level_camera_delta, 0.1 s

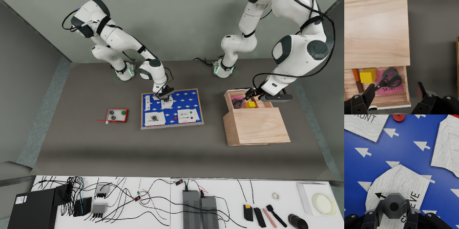R -88 883 453, 11 98 -19, -88 1 -47, 39. L 469 659 329, 0 100 0, -100 0 1, 72. Camera 1054, -4 94 33, 100 4 0

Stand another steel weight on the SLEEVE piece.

R499501499500500501461 L500500500500500500499
